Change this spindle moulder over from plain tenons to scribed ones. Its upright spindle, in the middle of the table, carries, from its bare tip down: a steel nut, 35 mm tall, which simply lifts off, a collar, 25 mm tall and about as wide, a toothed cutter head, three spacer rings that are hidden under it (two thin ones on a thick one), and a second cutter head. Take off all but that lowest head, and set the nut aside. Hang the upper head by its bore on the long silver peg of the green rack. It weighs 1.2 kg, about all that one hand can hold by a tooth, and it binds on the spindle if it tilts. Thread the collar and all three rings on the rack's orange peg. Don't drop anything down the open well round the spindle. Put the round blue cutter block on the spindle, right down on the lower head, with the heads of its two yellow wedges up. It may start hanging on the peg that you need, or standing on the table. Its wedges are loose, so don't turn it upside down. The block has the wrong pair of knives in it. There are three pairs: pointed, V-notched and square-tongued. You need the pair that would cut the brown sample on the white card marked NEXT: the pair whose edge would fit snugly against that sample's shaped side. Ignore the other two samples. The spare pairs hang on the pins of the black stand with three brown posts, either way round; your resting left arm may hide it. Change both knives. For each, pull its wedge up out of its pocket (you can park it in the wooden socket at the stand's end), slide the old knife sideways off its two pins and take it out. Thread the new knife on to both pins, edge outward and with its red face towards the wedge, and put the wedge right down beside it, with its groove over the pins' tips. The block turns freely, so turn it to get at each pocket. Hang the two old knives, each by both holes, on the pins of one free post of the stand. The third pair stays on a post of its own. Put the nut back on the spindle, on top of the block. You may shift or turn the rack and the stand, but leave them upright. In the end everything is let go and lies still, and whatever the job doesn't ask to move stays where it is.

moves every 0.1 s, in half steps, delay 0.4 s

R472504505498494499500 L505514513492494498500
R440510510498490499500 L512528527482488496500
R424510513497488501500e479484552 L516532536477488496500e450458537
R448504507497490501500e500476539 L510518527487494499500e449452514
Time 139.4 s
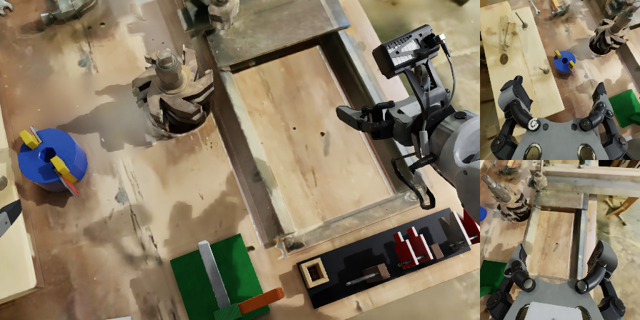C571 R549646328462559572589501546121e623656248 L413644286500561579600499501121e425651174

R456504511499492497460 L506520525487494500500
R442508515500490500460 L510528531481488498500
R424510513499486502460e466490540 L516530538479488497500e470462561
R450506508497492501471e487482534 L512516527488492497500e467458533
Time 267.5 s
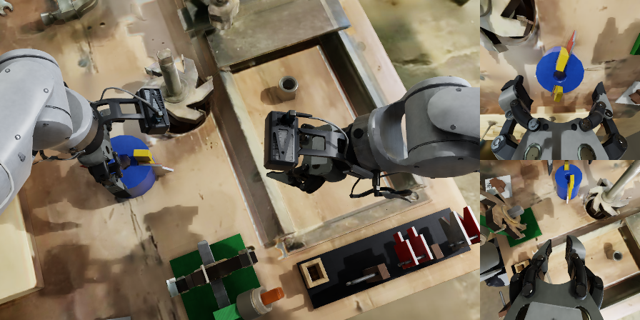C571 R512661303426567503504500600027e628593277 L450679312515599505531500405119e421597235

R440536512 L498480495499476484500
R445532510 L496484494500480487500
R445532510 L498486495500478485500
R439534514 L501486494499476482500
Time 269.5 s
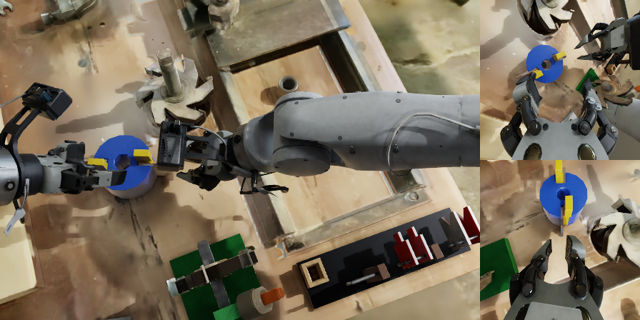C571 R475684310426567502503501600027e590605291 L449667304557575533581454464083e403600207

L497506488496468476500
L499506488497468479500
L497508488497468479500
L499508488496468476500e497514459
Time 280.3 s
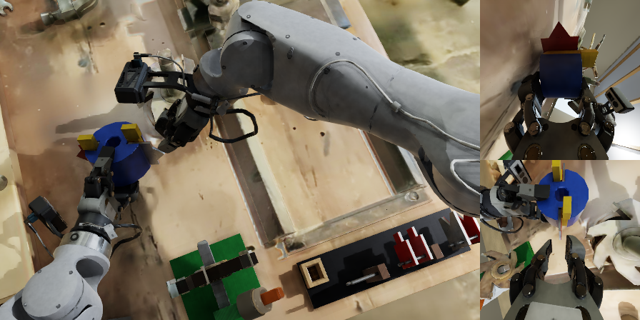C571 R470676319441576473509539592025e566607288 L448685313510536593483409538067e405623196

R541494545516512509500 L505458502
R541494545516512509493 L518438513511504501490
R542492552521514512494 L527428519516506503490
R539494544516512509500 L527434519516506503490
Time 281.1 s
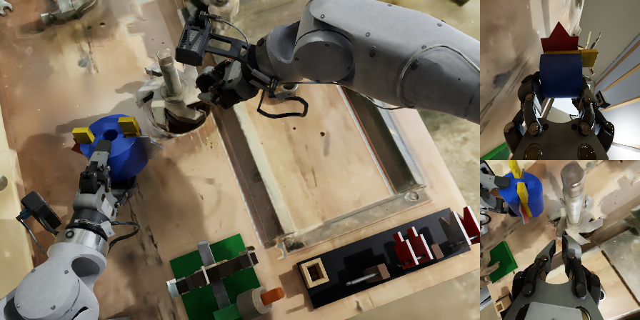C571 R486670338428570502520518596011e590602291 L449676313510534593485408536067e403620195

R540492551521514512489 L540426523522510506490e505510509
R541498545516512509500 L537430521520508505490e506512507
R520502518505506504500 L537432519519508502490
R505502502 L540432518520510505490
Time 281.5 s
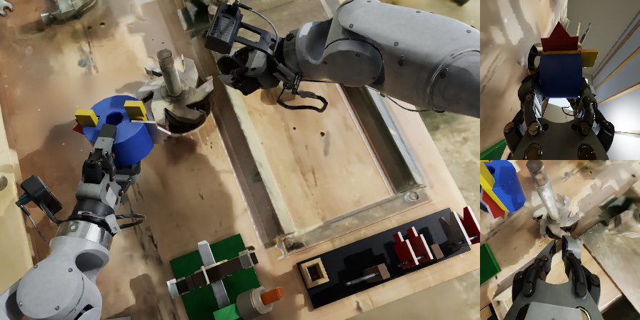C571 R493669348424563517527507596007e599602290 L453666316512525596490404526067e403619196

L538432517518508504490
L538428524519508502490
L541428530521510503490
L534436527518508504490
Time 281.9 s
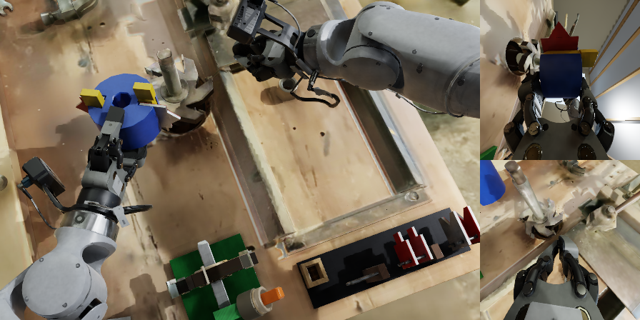C571 R499668355423557527533500594000e603603289 L459655320516515598496401516067e404621198

L527448541514504502490
L528458559510504502490
L527460552509504500490
L523466546507502499490e522520534
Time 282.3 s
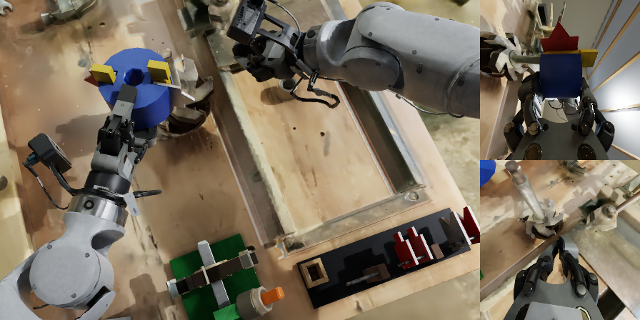C571 R499669354423557527533500594000e603603289 L465645324520505598499400506067e405621202

L518478543e523520531
L517482541
L515484533
L513480524
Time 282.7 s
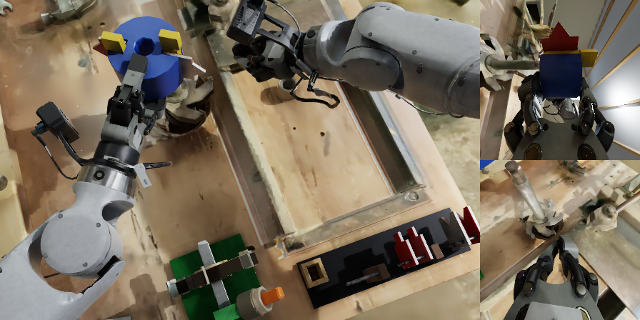C571 R499669354423557527533501594000e603603289 L468640334521502598501400502067e409623209

L511486514505502498490
L510494507
L509498504
L512502503
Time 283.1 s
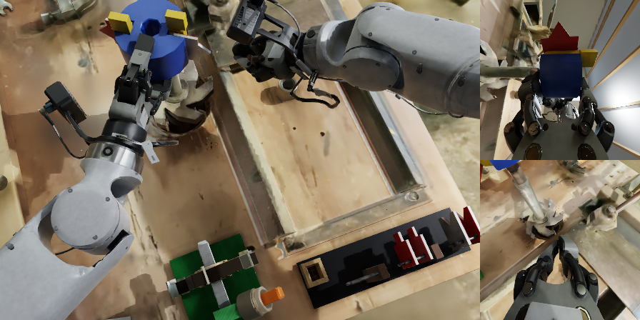C571 R499669354423557527534501594000e603603289 L470640341521502598501400502067e412625214

L512502503
L513500501
L511500501
L511494501
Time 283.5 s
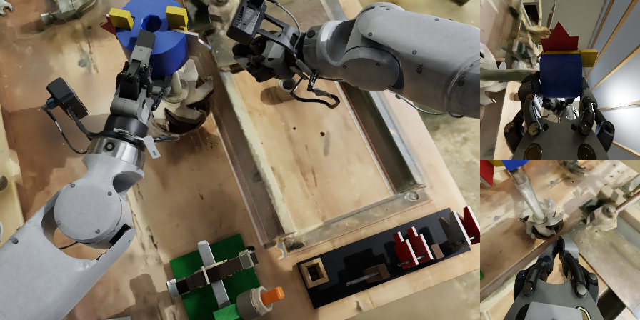C571 R499669354423557527534501594000e603603289 L470641342521501598501400501067e413626215

L511490501
L511486501
L511486501
L507488499
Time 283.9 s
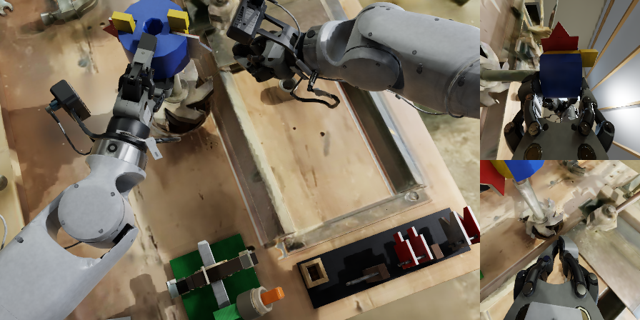C571 R499669354423557527534501594000e603603289 L470644343521501598501400501067e414627216

L504492500
L504494500
hold
hold
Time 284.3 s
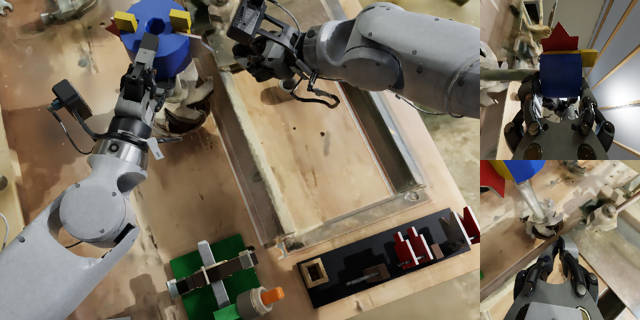C571 R499669354423557527534501594000e603603289 L471643343522500598500400500067e414627216

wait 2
L500504500
L501510498
L499516497499500502490
L498516499
L498516499
L498516499
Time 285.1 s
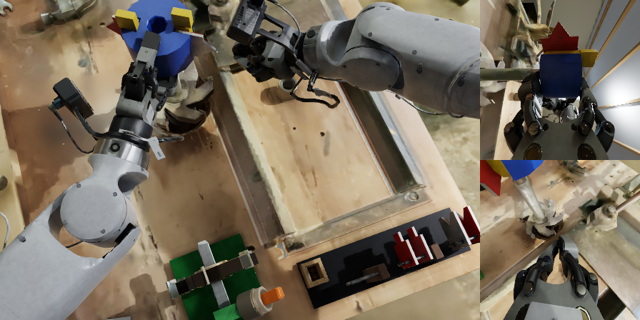C571 R499669354423557527534501594000e603603289 L471642343522499598500400499067e414627216

L499520497
L498516499
L498516499
L498518499
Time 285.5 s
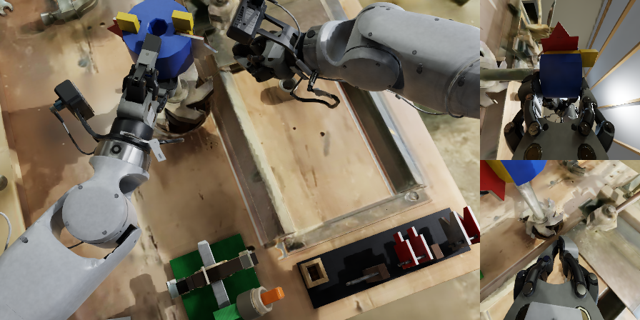C571 R499669354423557527534501594000e603603289 L471644343522499598501400499067e415628216

L499520497
L501516498
L500516500
L500518500
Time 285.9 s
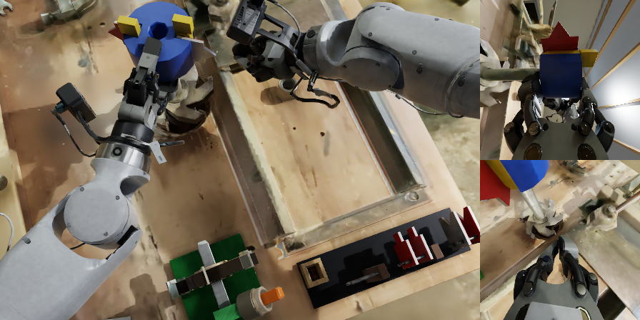C571 R499669354423557527534501594000e603603289 L471646342522499598501400499067e415628216

L499522497
L499516497
L499516497
L500516500
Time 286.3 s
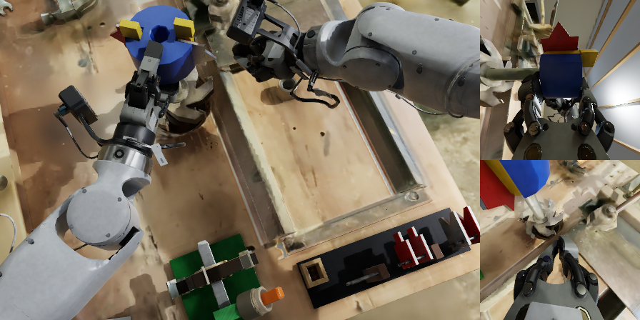C571 R499669354423557527534501594000e603603289 L471648342522499598501400499067e415629216

L500520500
L498516499
L499516497
L499518497
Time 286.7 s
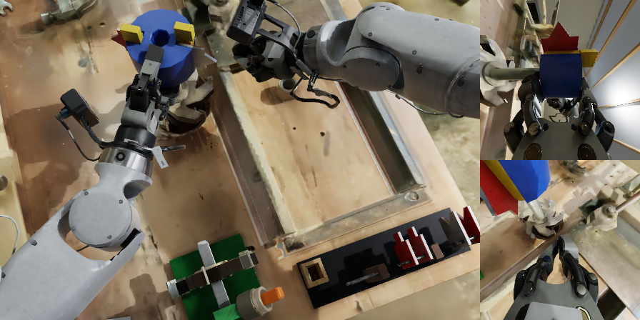C571 R499669354423557527534501594000e603603289 L471650342522499598501400499067e416630216

L501520498
L500516500
L500516500
L500518500
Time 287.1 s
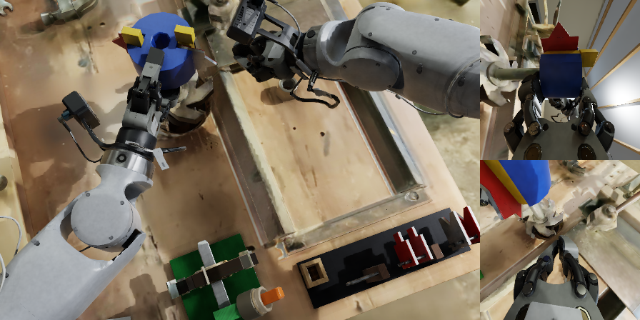C571 R499669354423557527534501594000e603603289 L471651342522499598501400499067e416631216

L499522497
L499516497
L501516498
L500516500
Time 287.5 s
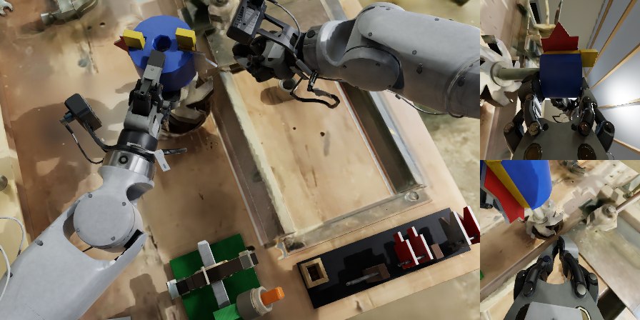C571 R499669354423557527534501594000e603603289 L471654342522499598501400499067e417631216

L501520498
L499516497
L499512497
L500508500
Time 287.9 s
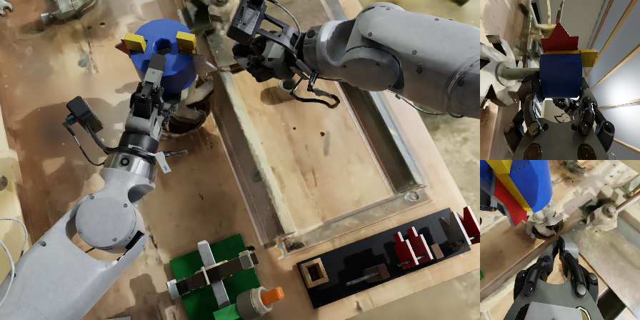C571 R499669354423557527534501594000e603603289 L471656342522499598501400499067e417632216

L500506500
L501506498
L501504498e502508495
L501504498
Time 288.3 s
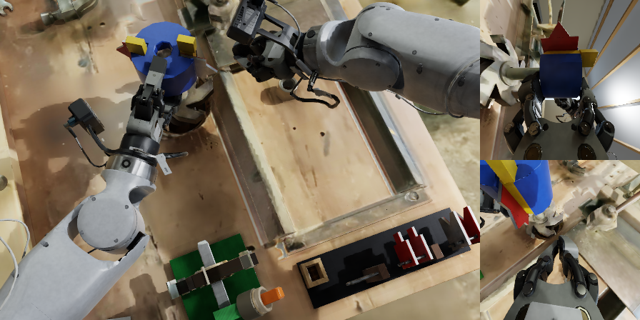C571 R499669354423557527534501594000e603603289 L471657342522499598501400499067e418633216

hold
hold
hold
L498504499500502500514
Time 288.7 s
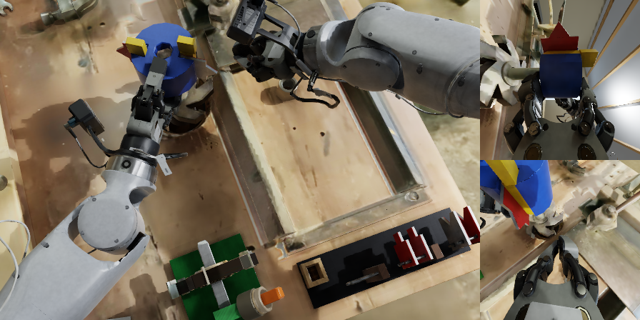C571 R499669354423557527534501594000e603603289 L471658342522500598501400499067e418633216

L496506498500502500510
L495524498496500500508
L491542496493498501500
L493550497490498502500
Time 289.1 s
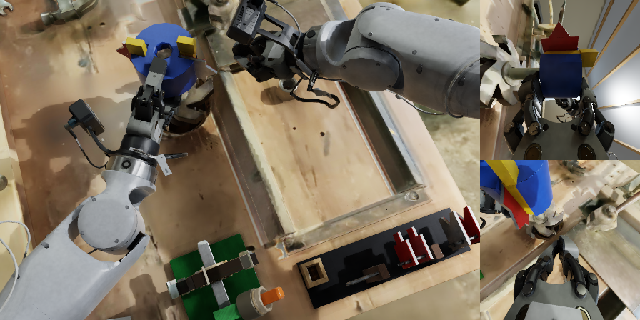C571 R499669354423557527534501594000e603603289 L471658342522500598501400499067e418634216

L495550496490498502500
L497546497493500501500
L497544497493500501500
L496534498
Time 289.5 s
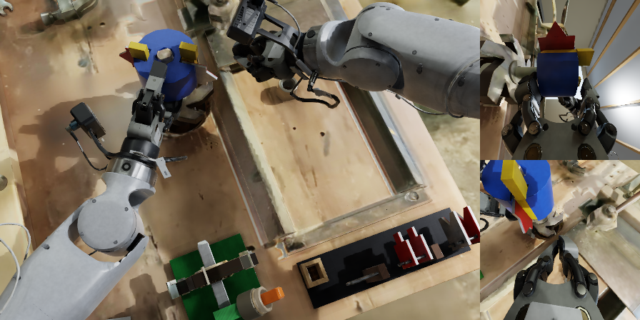C571 R499669354423557527534501594000e603603289 L471662342523502597501400501077e419635216

L496526498
L494516489
L492508479e494508480
L490504473e490506473
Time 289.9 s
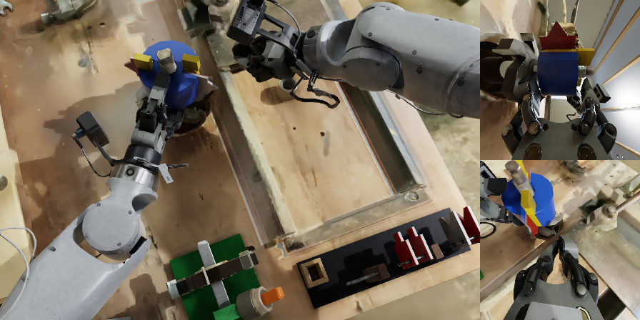C571 R499669354423557527534501594000e603603289 L471669341523506597502400505077e420636216

L487502474
L489502475
L489502475
L486500463
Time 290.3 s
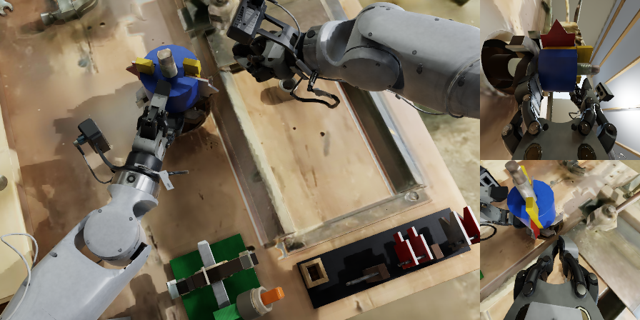C571 R499669354423557527534501594000e603603289 L471672338523507597502400506077e420637214

L483506455
L484510462
L489512466
L490510469
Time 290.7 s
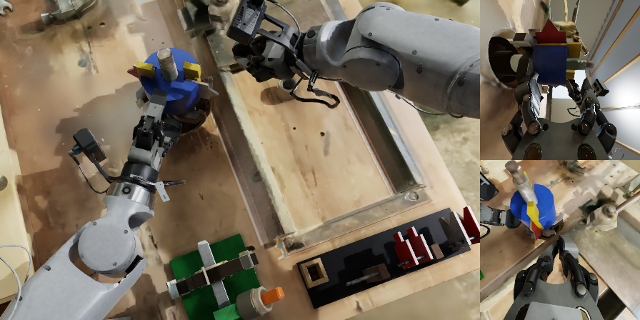C571 R499669354423557527534501594000e603603289 L470671334523506597502400505077e417637210

L491512472
L490512478
L491512481
L492512483
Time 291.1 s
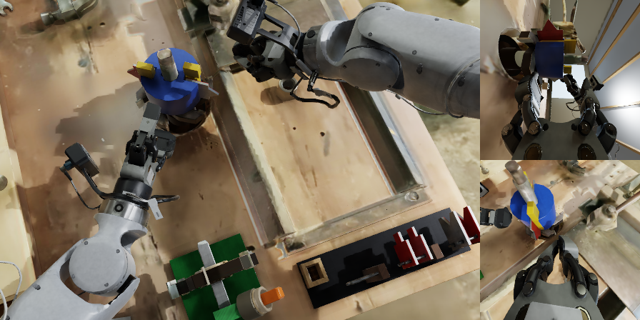C571 R499669354423557527534501594000e603603289 L468670328523505597502400505076e414635205

L492512483
L492512483
L492512483
L494512489e500506487
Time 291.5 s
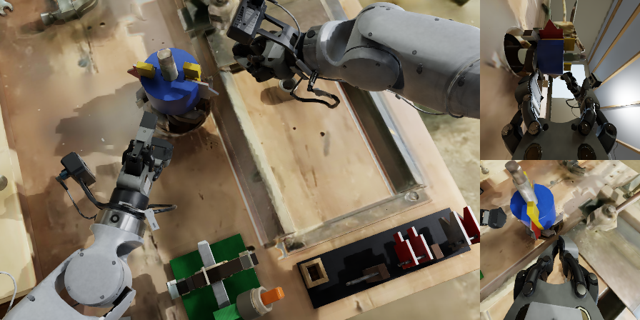C571 R499669354423557527534501594000e603603289 L467669324523506597502400505076e412634202

L494512493e501508489
L495512496
L495512496
L495512496
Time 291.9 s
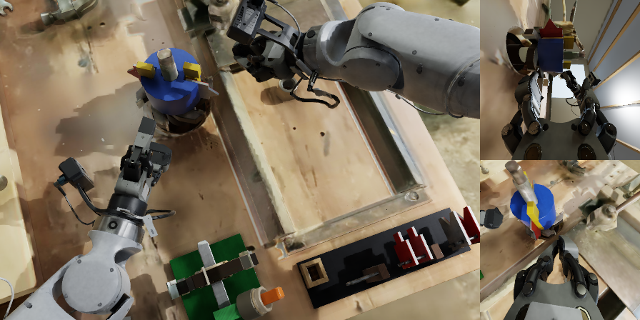C571 R499669354423557527534501594000e603603289 L466669321523505597502400505076e411633200

L497512497
L496510498
L496506498
L496506498
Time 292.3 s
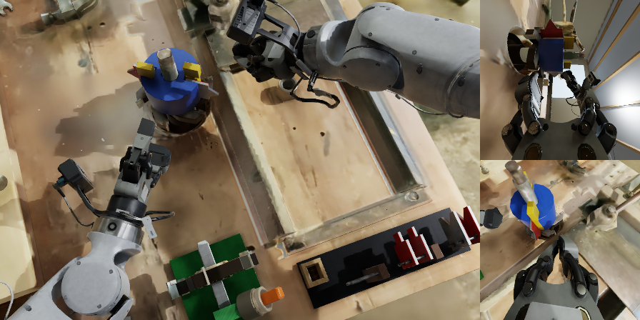C571 R499669354423557527534501594000e603603289 L466669321523506597502400505076e411634199

L498504499
hold
hold
hold
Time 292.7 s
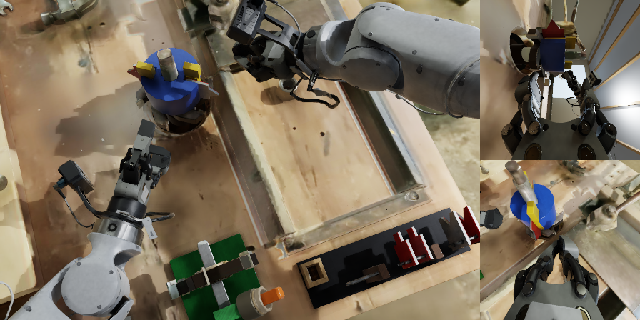C571 R499669354423557527534501594000e603603289 L466670321523506597502400506076e411634199

R476516491500496500500
R451532482501492498500
R453532478501492498500
R459524475
R461522474
R470516455500502500500
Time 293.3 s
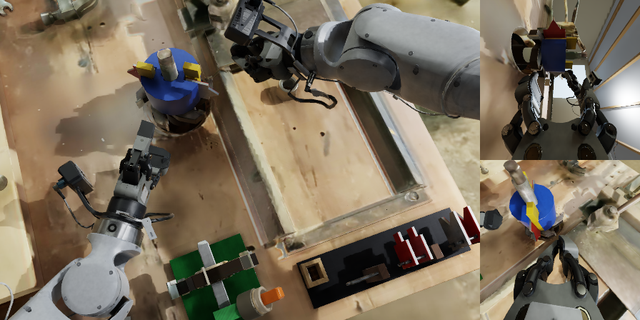C571 R496670354422557527533500595000e602604289 L466671321523507597502400506076e411634199

R481508441500506500500
R484502438499508502500
R478498442497508501500
R471498447497506501500
